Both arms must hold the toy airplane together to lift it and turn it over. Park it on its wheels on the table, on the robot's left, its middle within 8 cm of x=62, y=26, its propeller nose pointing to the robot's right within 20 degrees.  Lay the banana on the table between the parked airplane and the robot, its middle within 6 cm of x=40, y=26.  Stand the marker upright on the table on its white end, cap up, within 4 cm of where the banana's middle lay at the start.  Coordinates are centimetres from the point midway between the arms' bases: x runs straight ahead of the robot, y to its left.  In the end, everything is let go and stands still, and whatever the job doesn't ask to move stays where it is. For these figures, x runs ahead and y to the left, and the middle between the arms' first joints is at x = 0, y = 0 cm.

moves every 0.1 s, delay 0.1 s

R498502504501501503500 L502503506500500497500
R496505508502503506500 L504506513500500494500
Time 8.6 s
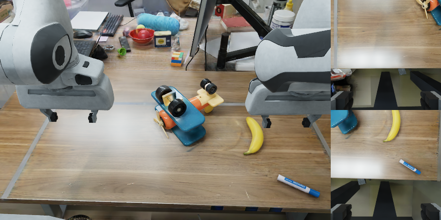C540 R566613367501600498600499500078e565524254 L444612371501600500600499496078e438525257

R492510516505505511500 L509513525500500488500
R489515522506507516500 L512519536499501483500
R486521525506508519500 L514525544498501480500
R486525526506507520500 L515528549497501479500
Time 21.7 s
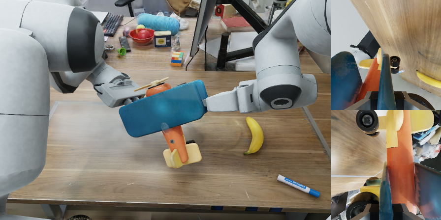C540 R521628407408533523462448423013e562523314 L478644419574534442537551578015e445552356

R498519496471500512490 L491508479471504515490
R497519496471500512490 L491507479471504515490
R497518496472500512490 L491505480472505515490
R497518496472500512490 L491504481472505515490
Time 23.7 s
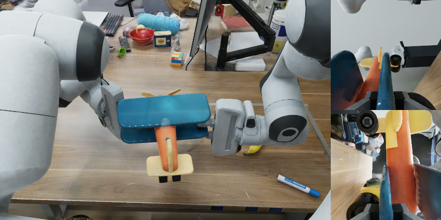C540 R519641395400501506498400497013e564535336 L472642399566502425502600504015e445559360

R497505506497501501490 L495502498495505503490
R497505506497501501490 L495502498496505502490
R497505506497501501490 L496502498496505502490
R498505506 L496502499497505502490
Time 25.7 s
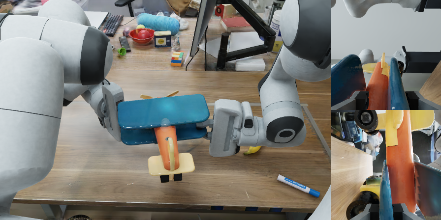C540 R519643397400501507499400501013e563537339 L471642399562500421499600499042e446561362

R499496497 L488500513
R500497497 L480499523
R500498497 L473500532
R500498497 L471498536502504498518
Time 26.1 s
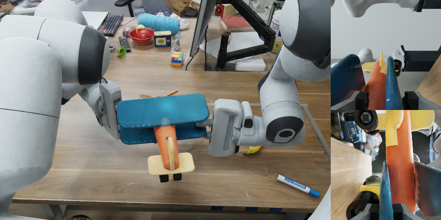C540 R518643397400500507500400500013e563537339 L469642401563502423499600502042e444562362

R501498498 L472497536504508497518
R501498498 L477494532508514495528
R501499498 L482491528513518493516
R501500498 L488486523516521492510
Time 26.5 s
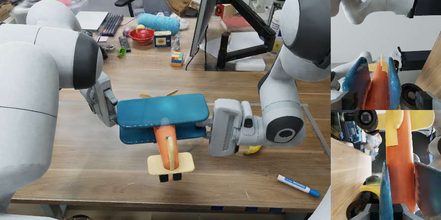C540 R518642397400500507500400500013e563536338 L461639410560507420502600510073e440566364

R501501498 L491482520517521491500
L495477515517521491500
L497475512516520491500
L501472506516520491500
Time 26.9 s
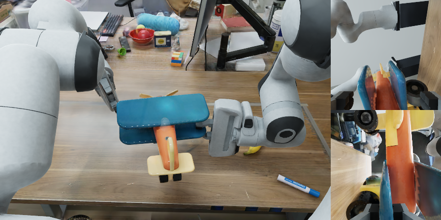C540 R518642396400500506500400500013e563536338 L458632416542520412515595529077e441567365

L505468502517520492500
L509465497517520492500
L512464494518519492500
L516466490519519492500
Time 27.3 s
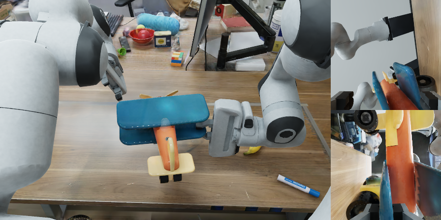C540 R518642396400500506500400501013e563536338 L460622417527534410530586541077e444561361

L517469486518518492500
L520472480518518492500
L521474476517518492500
L522478472518518493500
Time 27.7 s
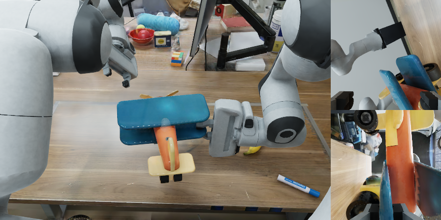C540 R519642396400500506500400501013e563536338 L464613415516548414544575550077e448550354

L523481469518518493500
L525486467518518493500
L526489465518518492500
L527496463518518493500
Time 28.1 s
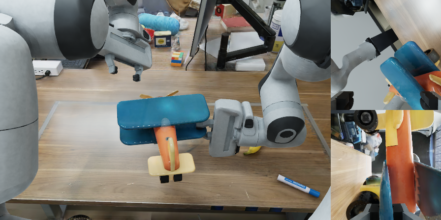C540 R519642396400500506500400501013e563536338 L473606407505565424562558554077e451536339

L527501462518518493500
L527506461518518493500
L527510460518518493500
L526514461518518493500
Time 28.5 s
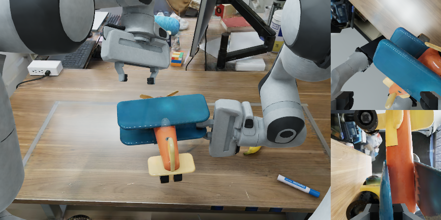C540 R519642396400500506500400501013e563536338 L481606399499577436574543551077e451527326

L526516461518518493500
L525518463519518493500
L524520464519517494500
L521520467519517494500
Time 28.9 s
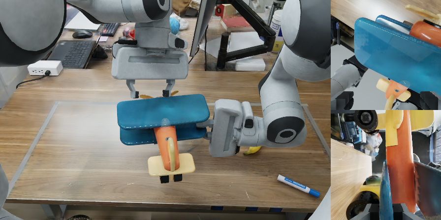C540 R519642396400500506500400501013e563536338 L490611389497589455587525542077e448521310

L518518471517516494500
L512514477513512496500
L509511482512511496500
L507510487511510497500
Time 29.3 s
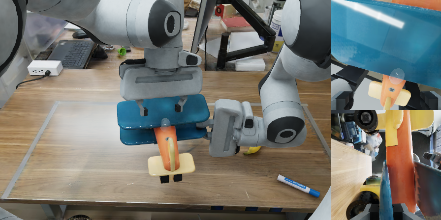C540 R519642396400500506500400501013e563536338 L495616382497595468594514533077e446519300

L507509489511509497500
L507508490509508498500
L505505492506505499500
L504504494506505498500
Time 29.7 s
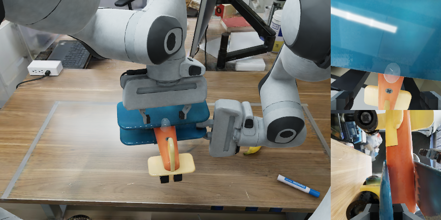C540 R519642396400500506500400500013e563536338 L497619379499598478597507525077e444518295

L504504495507506498500
L504506495509507497500
L505506494509508497500
L504505493507506498500
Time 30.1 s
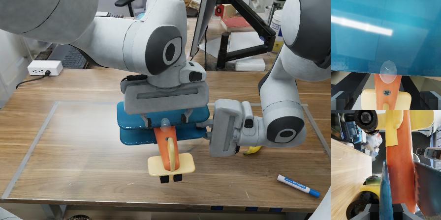C540 R518642396400500506500400500013e563536338 L498621378501599485598502519077e443518292

L503502494505503499500
L502499496
L501498498
L501498499
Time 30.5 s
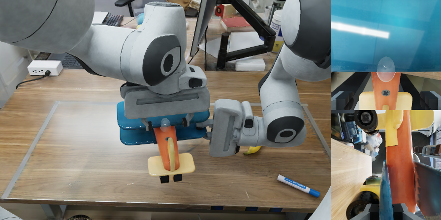C540 R518642396400500506500400500013e563536338 L499622376503599490599499515077e442518289

L502499500
hold
hold
hold
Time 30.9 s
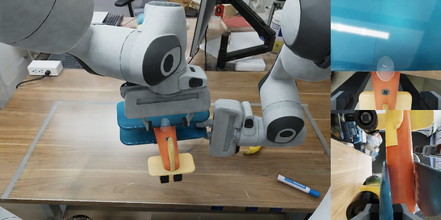C540 R518642396400500506500400500013e563536338 L499622376502600491599499514077e442518289

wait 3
L500510498501499500500
L500520495503499500500
L500519495
L500523495
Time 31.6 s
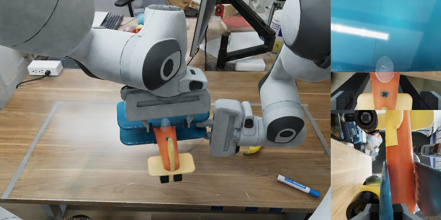C540 R518642396400500506500400500013e563536338 L499625376503600493599498514077e442518289

L500522497501499500500
L501522499
L502522500
L503521501
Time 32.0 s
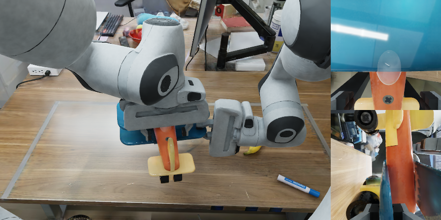C540 R518642396400500506500400500013e563536338 L498629374503600495599497515077e443518289

L504518502
L504516502
L504516502
L504516502
